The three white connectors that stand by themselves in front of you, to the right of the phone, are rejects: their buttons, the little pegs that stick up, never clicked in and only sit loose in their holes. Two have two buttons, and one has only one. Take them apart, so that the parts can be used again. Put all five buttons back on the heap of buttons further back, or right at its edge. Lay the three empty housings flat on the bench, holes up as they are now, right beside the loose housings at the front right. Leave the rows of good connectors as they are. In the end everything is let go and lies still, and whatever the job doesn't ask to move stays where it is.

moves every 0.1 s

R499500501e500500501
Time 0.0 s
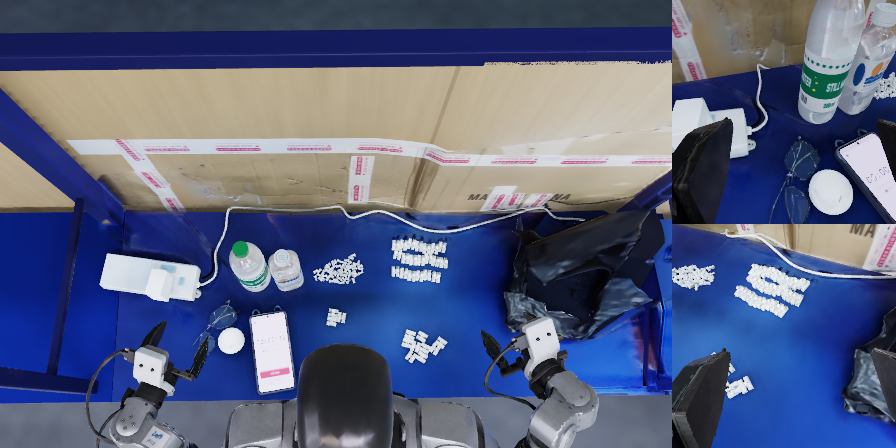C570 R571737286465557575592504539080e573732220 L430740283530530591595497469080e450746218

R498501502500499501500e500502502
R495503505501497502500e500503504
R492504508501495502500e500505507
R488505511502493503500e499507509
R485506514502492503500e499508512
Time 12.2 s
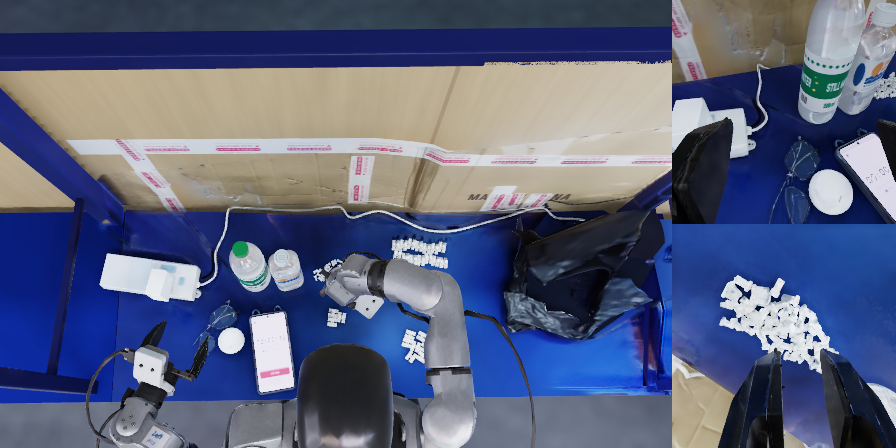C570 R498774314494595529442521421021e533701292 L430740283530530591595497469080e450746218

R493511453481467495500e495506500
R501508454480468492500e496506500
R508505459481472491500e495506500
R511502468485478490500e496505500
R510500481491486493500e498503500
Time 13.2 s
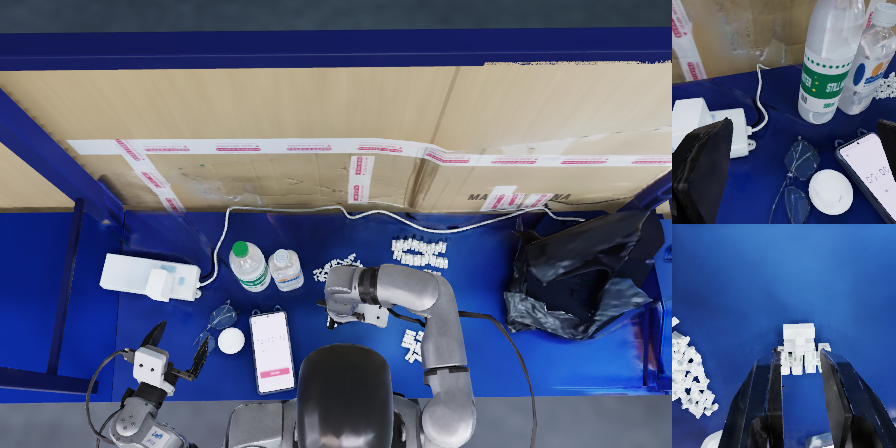C570 R500776296501600499482499402021e531703292 L430740283530530591595497469080e450746218

R500502498
hold
hold
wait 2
R500502501
R500503501
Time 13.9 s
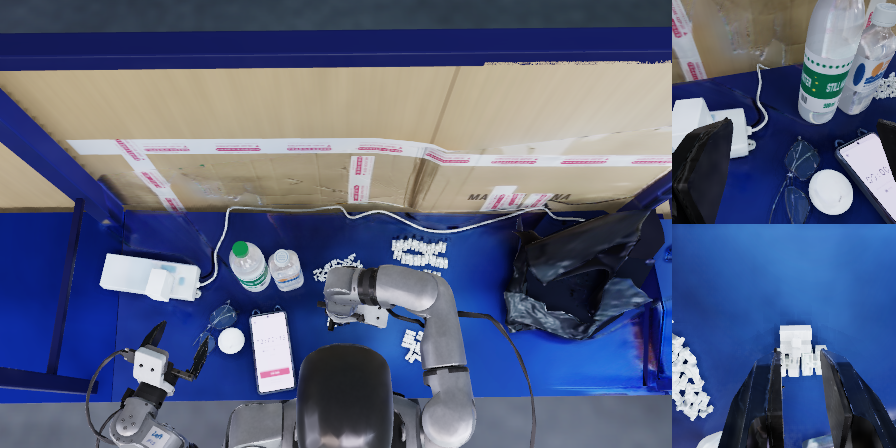C570 R499777295501600498483498401021e531704292 L430740283530530591595497469080e450746218

R500505502
R500505503
R499505503
R499504503
R500504503
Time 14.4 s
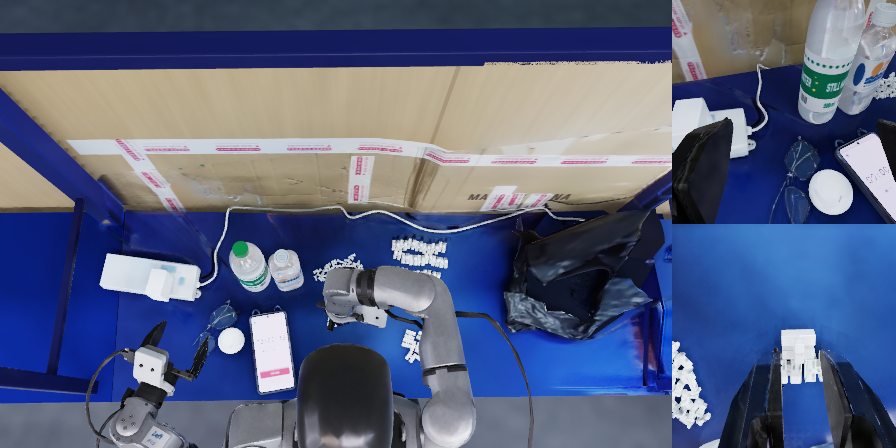C570 R499779296501600498483498401021e530705291 L430740283530530591595497469080e450746218

R500504502
R500503502
R500502501
hold
hold
hold
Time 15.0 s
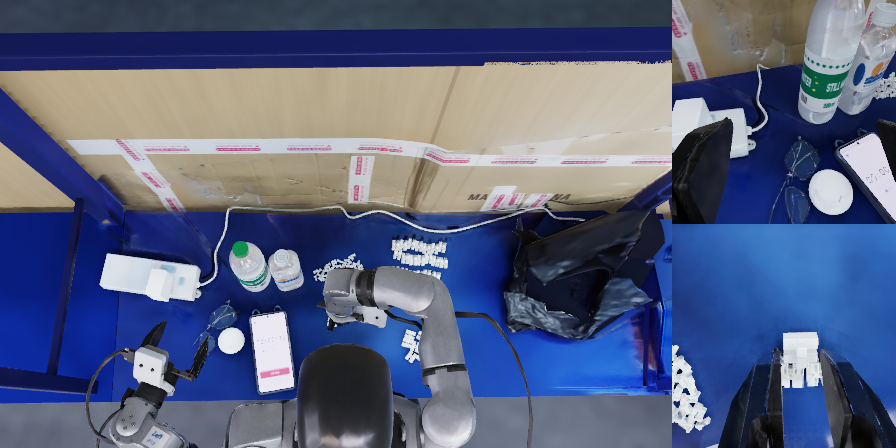C570 R499780296501600498483498401021e530705291 L430740283530530591595497469080e450746218

R500500501500500501485
R500500501500500501485
R500500501501500500494
hold
hold
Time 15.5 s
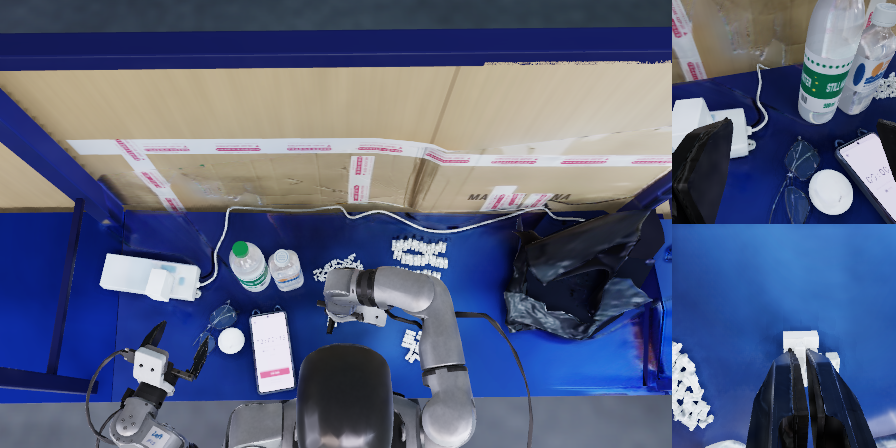C570 R499780297501600499483499401004e530705291 L430740283530530591595497469080e450746218

hold
R501497499
R500494499
R500488499
R499483501
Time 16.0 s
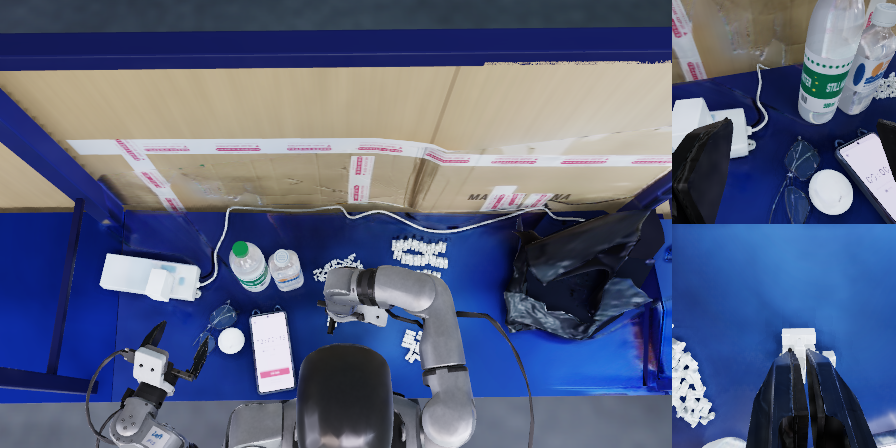C570 R500777297501600499483499401004e530704292 L430740283530530591595497469080e450746218

R499485500
R498491499
R498496500
R498497501
R498498501
R498498501
R498498501
R499498501
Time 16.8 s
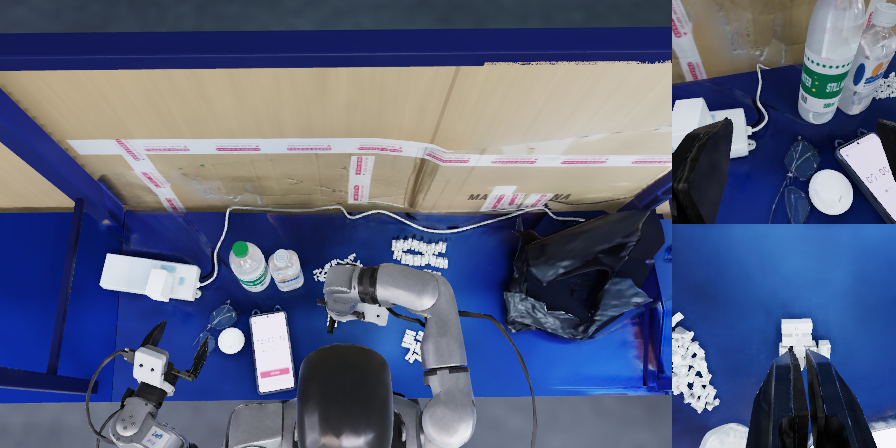C570 R499775296501600499483499401004e531702292 L430740283530530591595497469080e450746218

hold
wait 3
R496501506501503504500e505503501
R488504521504509514500e516512501
R483507543510517524500e529523501
R488506562516522528500e536529498
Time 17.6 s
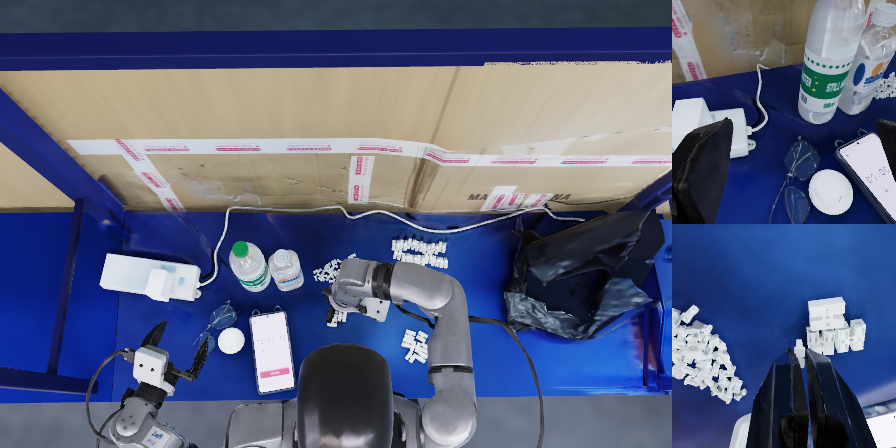C570 R497776302488599501473498404004e536706292 L430740283530530591595497469080e450746218

R498503566518522524500e533527494
R504499552515517516500e523519494
R501496530510508508500e511509497
R498496513505502504500
R498498505
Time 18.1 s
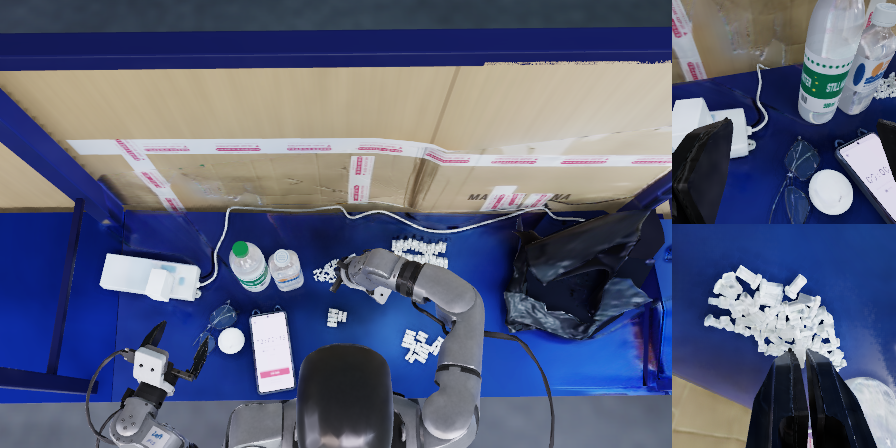C570 R498777320470593523451505413004e546713290 L430740283530530591595497469080e450746218

R499500502
hold
hold
hold
R499499500501500500510
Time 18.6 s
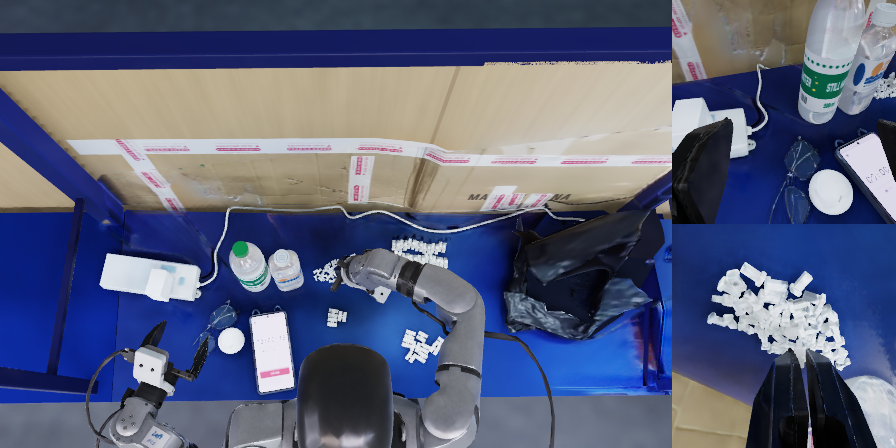C570 R498777321469592524451506413006e546713290 L430740283530530591595497469080e450746218

R499498500500500500510
R499494499500500500521
R500490499500500500515
R500491499500500500508
R499495498
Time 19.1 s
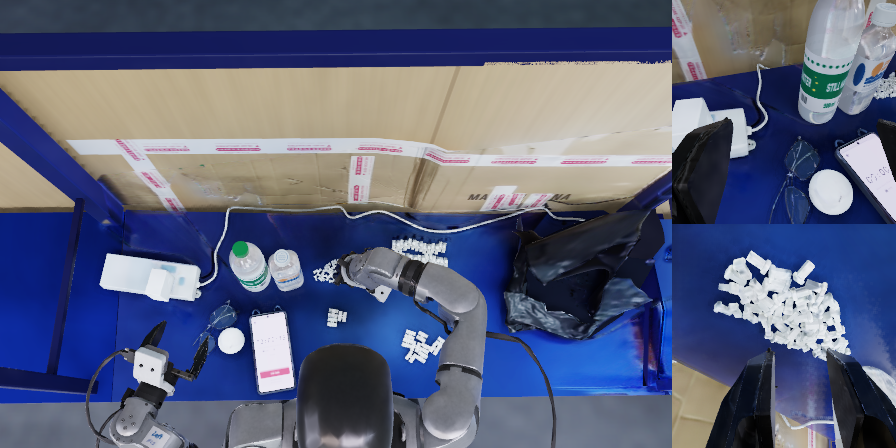C570 R498775321469592524451506413028e547712290 L430740283530530591595497469080e450746218

R499498498
R499498499
hold
hold
hold
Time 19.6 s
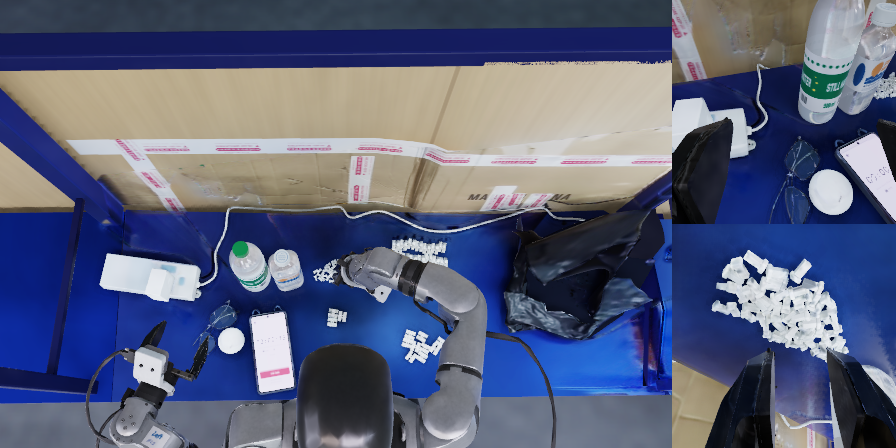C570 R498775320469592524451506413028e546712291 L430740283530530591595497469080e450746218

R496500492497497497500e494497502
R491504471492489491500e483491504
R492509448487481482500e470484505
R504512435484477475500e463480504
R518511439485479471500e464481501
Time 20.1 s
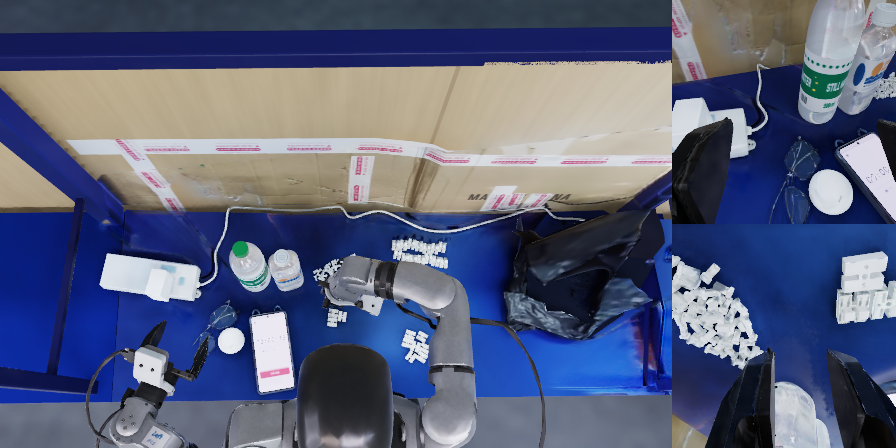C570 R493775307480598509470503405028e537707292 L430740283530530591595497469080e450746218

R524509458489486476500e474487499
R519507478493494486500e487495499
R511505492497499494500
R505503496
R503502498
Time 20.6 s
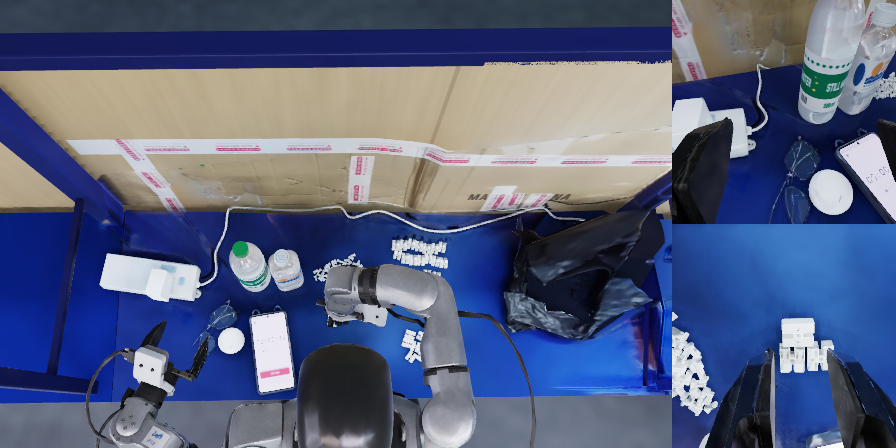C570 R499777296499600499483499402028e531703292 L430740283530530591595497469080e450746218

R503502499
R503502500
R502501499
hold
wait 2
R500505501
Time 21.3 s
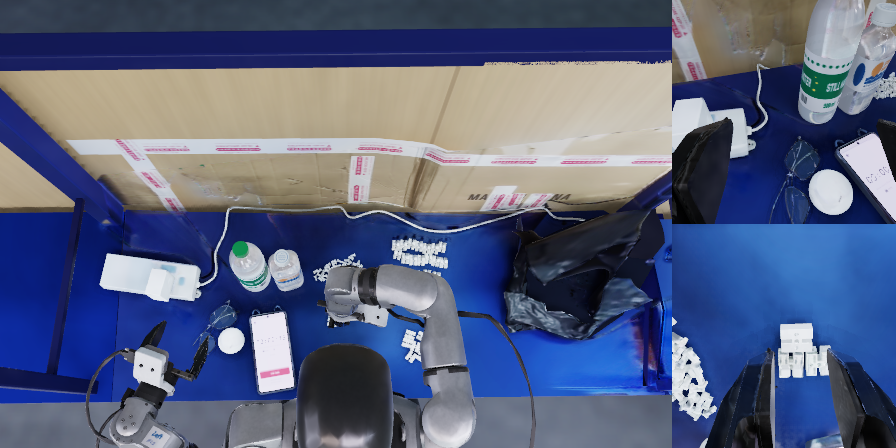C570 R500777296501600499483499401028e531704292 L430740283530530591595497469080e450746218

R500508502
R500510503
R501510505
R500508504
R500506503
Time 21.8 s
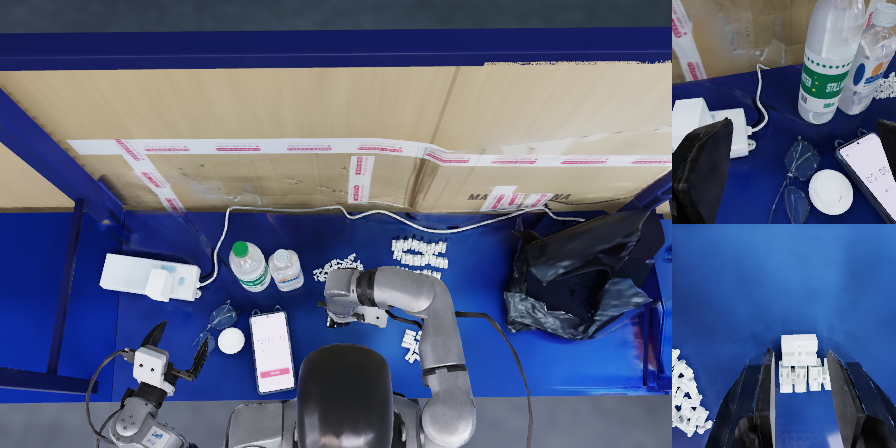C570 R500780296501600498483499401028e530705291 L430740283530530591595497469080e450746218

R500504502500499500486
R500503502500499500486
R500502502501499500492
R500501502
hold
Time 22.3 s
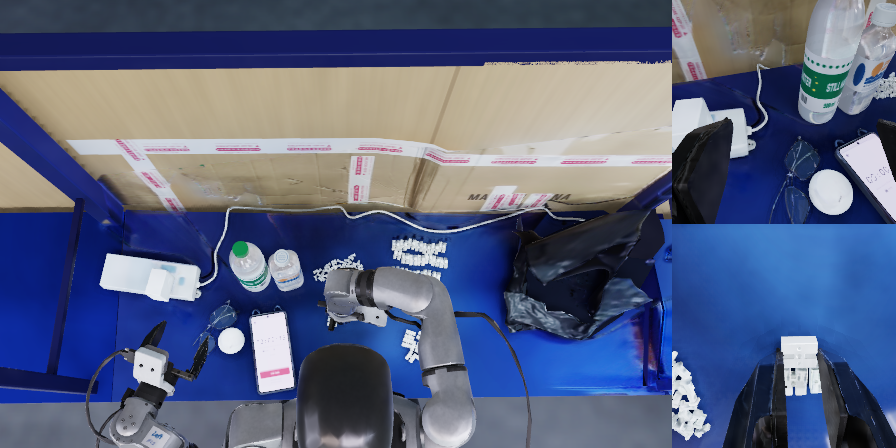C570 R500781296501600498484498401018e530706291 L430740283530530591595497469080e450746218

hold
R500495501500500501507
R500489501
R500484501
R499481499
R499487497
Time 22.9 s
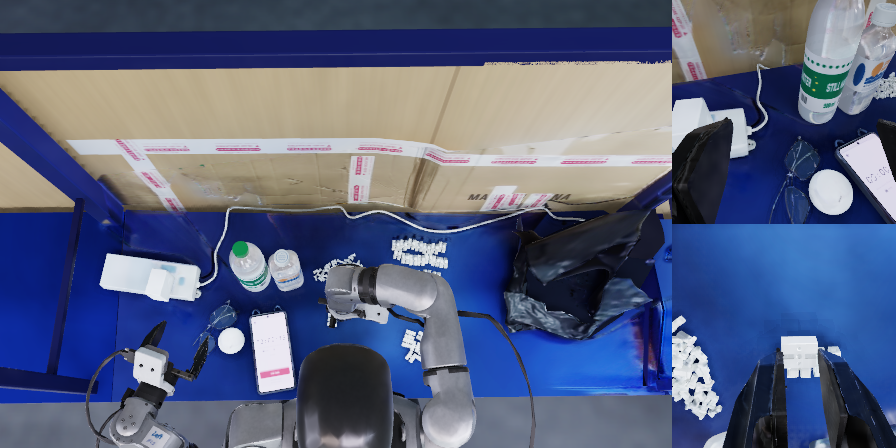C570 R500776297501600499484499401018e531703292 L430740283530530591595497469080e450746218

R499493498
R500497499
R500497499
R500497500
R499497499
R499498499
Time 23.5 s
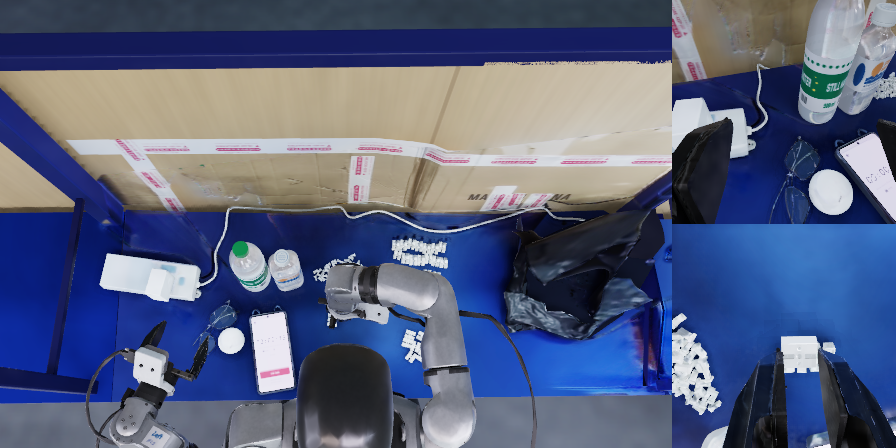C570 R500775297501600498484499401018e531702292 L430740283530530591595497469080e450746218

hold
hold
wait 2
R501500500501501500500e502500500
R504502499501504502500e509500501
R508504497500510505500e518500501
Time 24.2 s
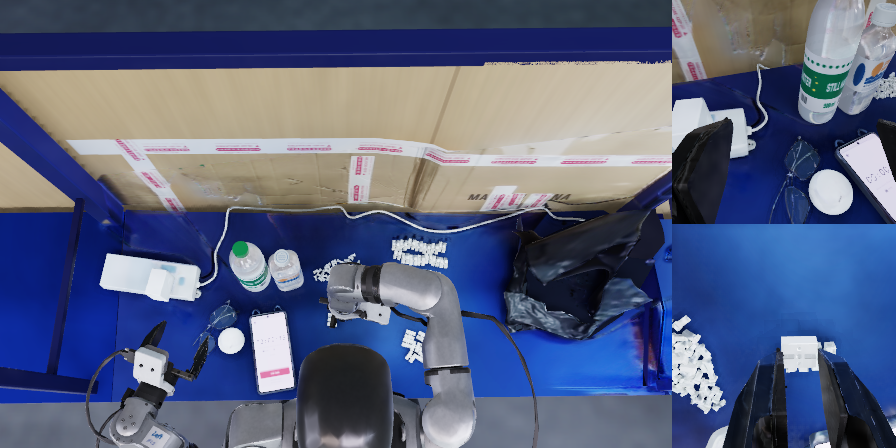C570 R501775297499600500481499402018e533702292 L430740283530530591595497469080e450746218

R513507493499516508500e528500501
R519508489498522508500e534501499
R524507486498527507500e538501497
R529506483498532504500e539501493
R535506480497535500500e538501490
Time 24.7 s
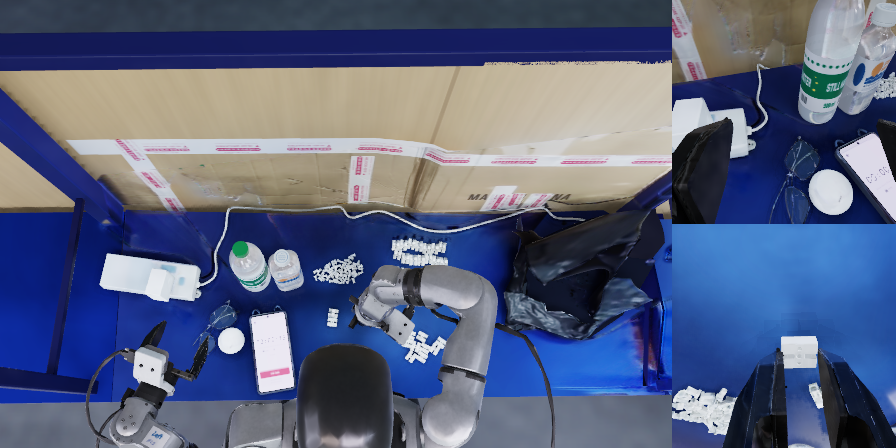C570 R512777295490600502444497417018e549701291 L430740283530530591595497469080e450746218

R538505477495536496500e535501488
R537504475494533493500e529501488
R531503476494527493500e522501490
R521502481495517494500e514501493
R510502487497508497500e506501497
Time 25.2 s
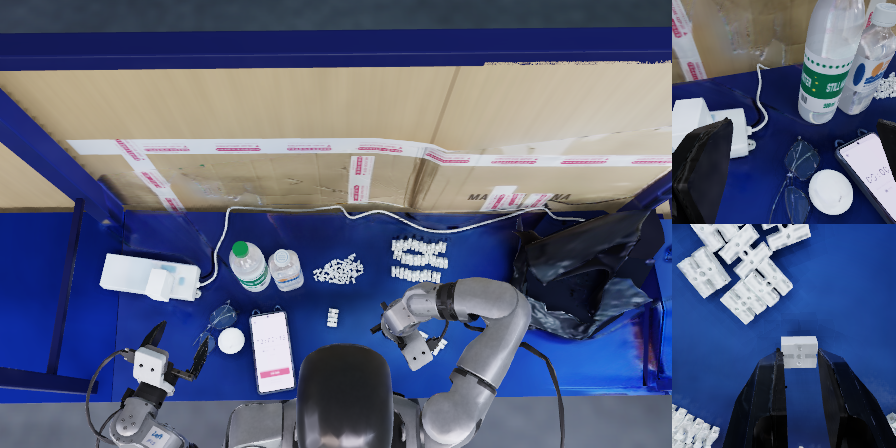C570 R526777288499600500416499446018e560701286 L430740283530530591595497469080e450746218

R504502492498503499500
R502503494
R502502496
R501502496
R501502495
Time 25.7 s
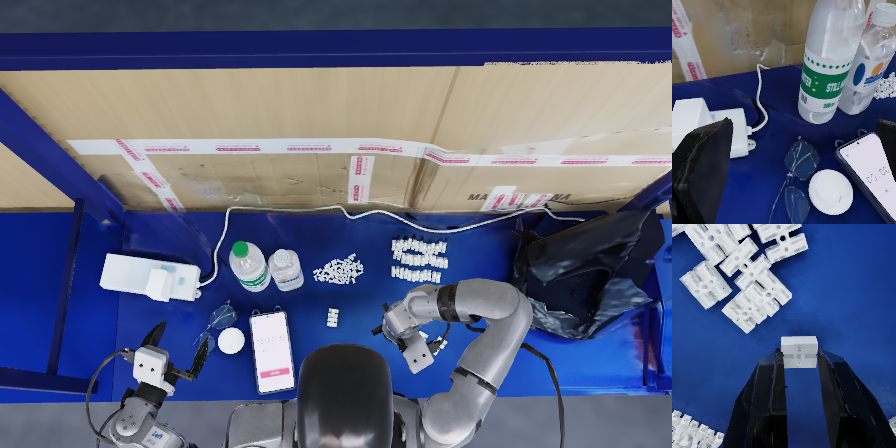C570 R527777287500600500415499448018e561701286 L430740283530530591595497469080e450746218

R501502496
R500502497
hold
hold
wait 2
R500503500
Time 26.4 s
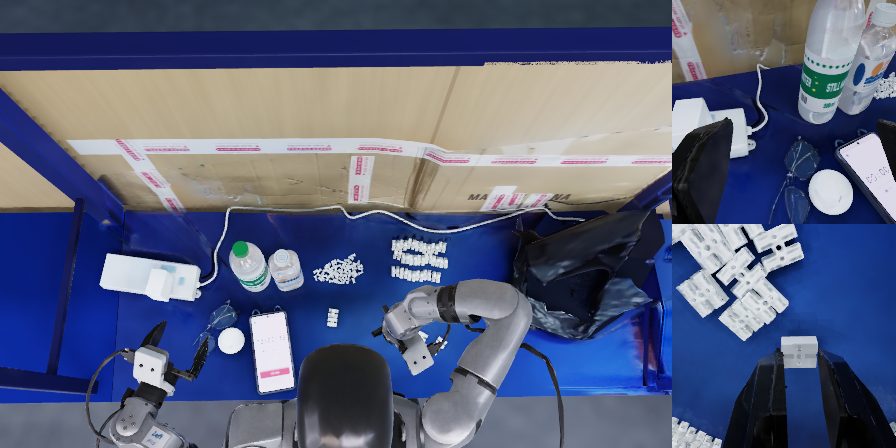C570 R527778286500600498415499448018e561701286 L430740283530530591595497469080e450746218

R500505500
R500507501
R500505503
R501505503
R501504503
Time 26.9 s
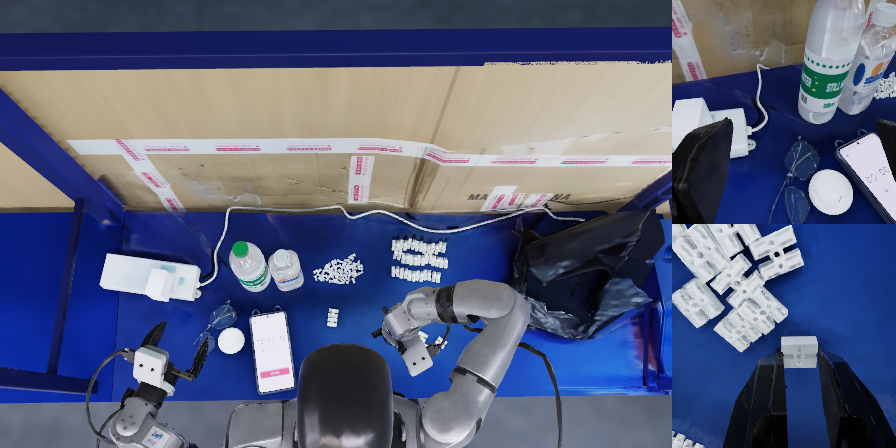C570 R527780286500600498414499449018e560703286 L430740283530530591595497469080e450746218

R500503502501499500514
R500501503501499500506
R500500502
R500500502
R500500502
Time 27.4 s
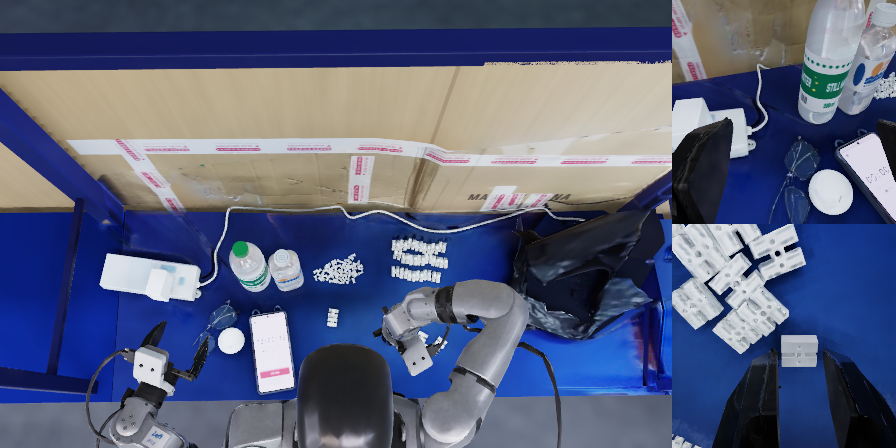C570 R527781286500600498414499449024e560703287 L430740283530530591595497469080e450746218

hold
hold
R500494501
R500488501
R500483500
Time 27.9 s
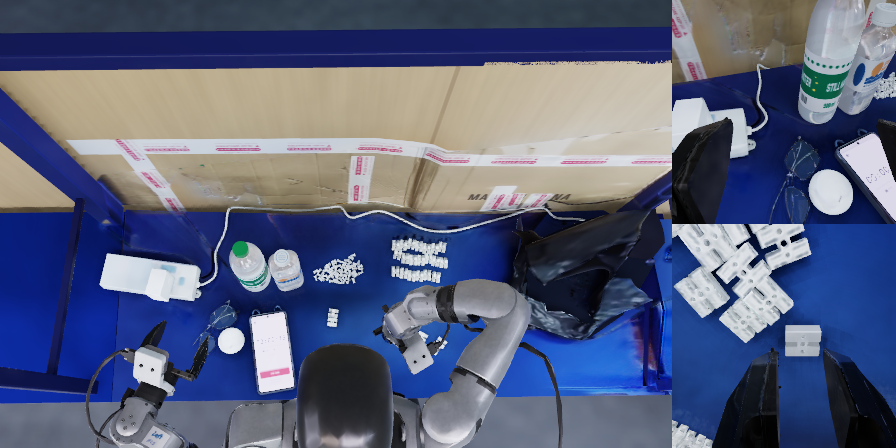C570 R527779287500600499415500448024e561702286 L430740283530530591595497469080e450746218

R499488498
R499494497
R499498498
R499498499
R499498499
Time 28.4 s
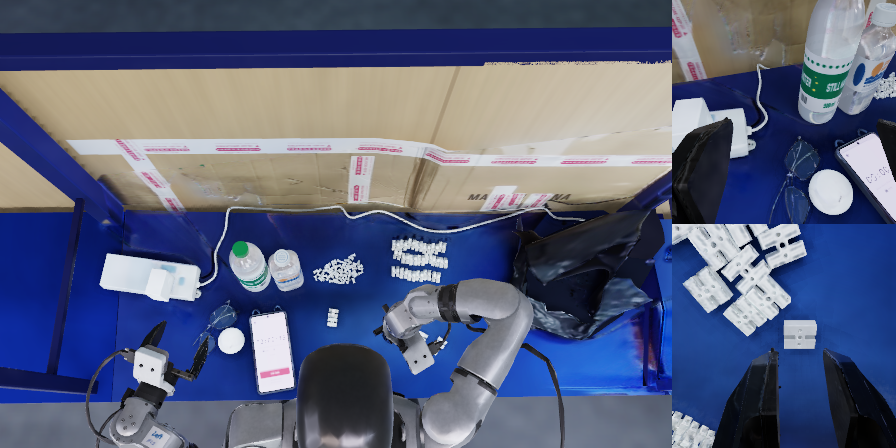C570 R527777287500600499415499448024e561700286 L430740283530530591595497469080e450746218

R499498499
hold
hold
hold
hold
R497500502500501500500e498500501
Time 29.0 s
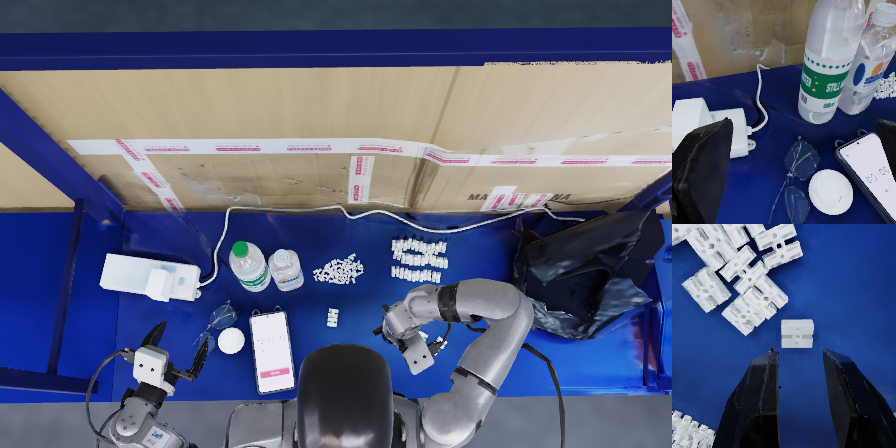C570 R527776287500600498415499448024e560700286 L430740283530530591595497469080e450746218

R488500505500506501500e492501504
R476500510501512503500e484502508
R464500515501518504500e477503511
R458500518501523504500e470504512
R455500519501527503500e466505512
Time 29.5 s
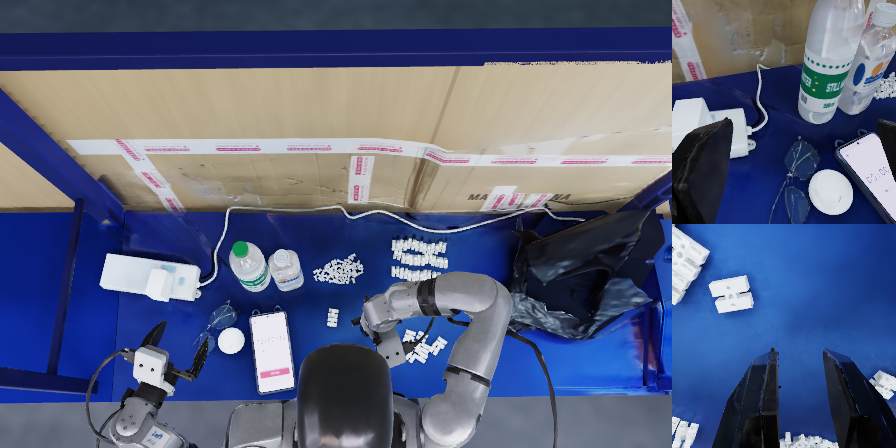C570 R514776290496600498406496466024e552701290 L430740283530530591595497469080e450746218

R456500518501530501500e463505509
R459500514500531499500e463505507
R465500510499530498500e465504504
R472500507499527497500e469503501
R480500504499521497500e476502500
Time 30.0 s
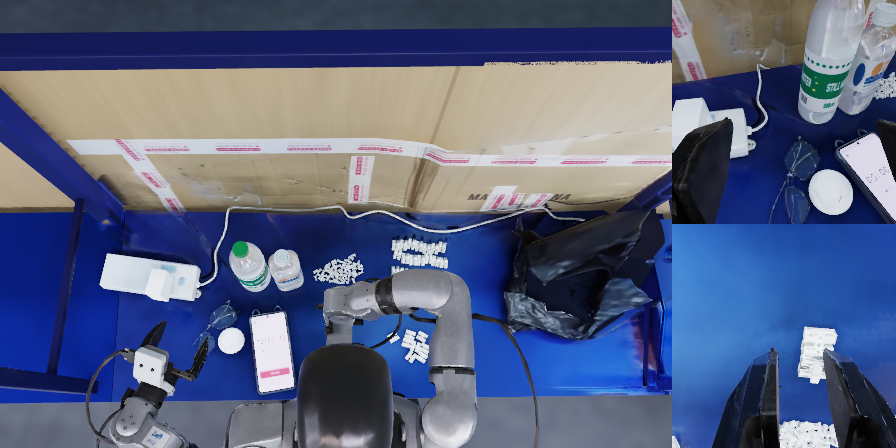C570 R498777292499600498400499504024e537703292 L430740283530530591595497469080e450746218

R487500503500514498500e484501499
R494499504501508499500e493500500
R497499504501504500500
R498499503
R498499502
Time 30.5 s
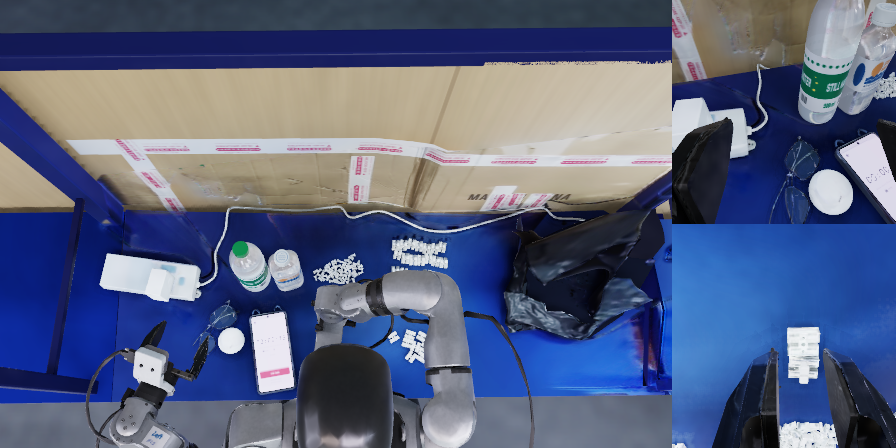C570 R496777293500600498401501514024e534703292 L430740283530530591595497469080e450746218

R498500502
R498500502
R498500502
R498500501
hold
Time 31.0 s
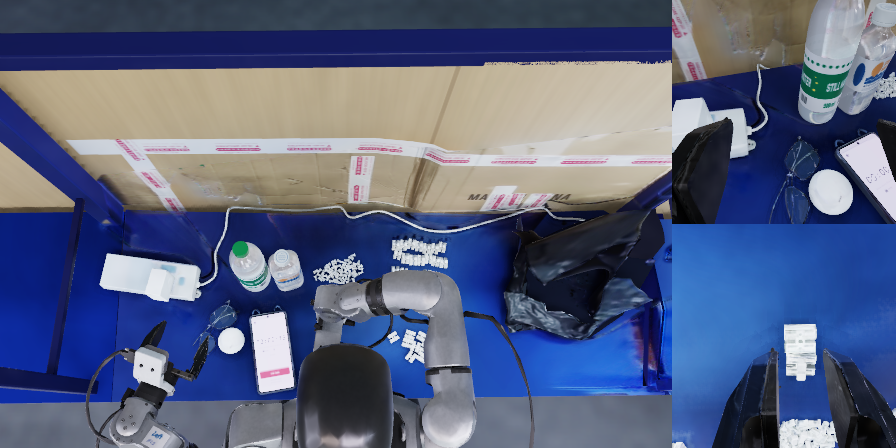C570 R496777293500600498401500514024e533703292 L430740283530530591595497469080e450746218

hold
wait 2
R500504500500500500504
R500508500
R501507500
R502506501
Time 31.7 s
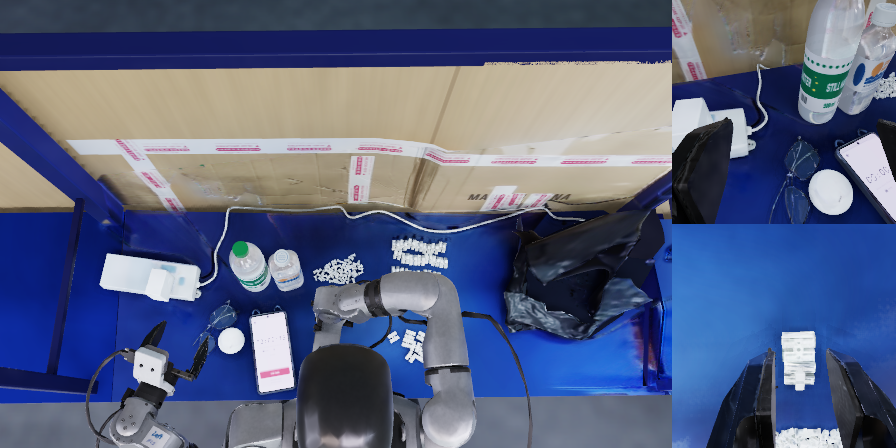C570 R496779293500600498401500515028e533705292 L430740283530530591595497469080e450746218

R502507501
R502507501
R502506502
R502504501501500499487
R501503500500500499487
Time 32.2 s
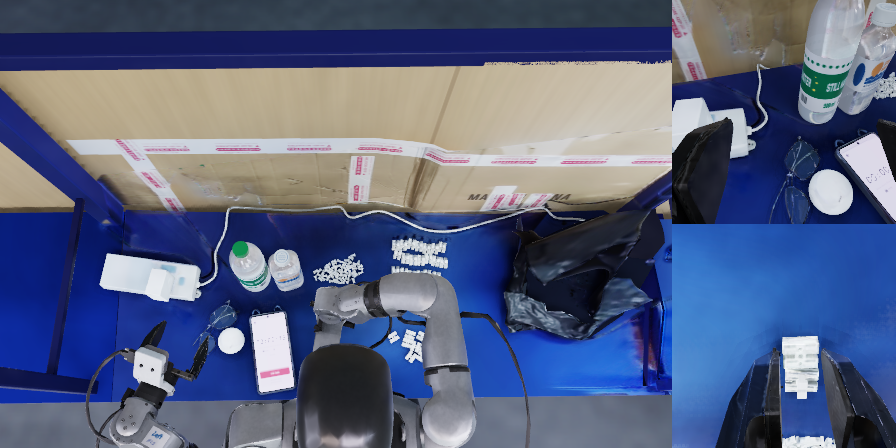C570 R496781293500600498401500515020e533706292 L430740283530530591595497469080e450746218

R501501500500500500493
hold
hold
R502501501
R502495501
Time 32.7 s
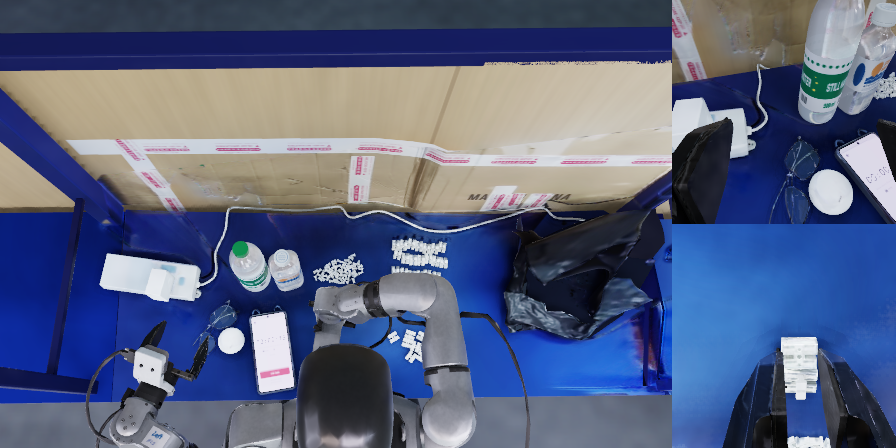C570 R496781293500600498401500515018e532706292 L430740283530530591595497469080e450746218

R502489500
R501484500
R498481499
R499487498
R499493498
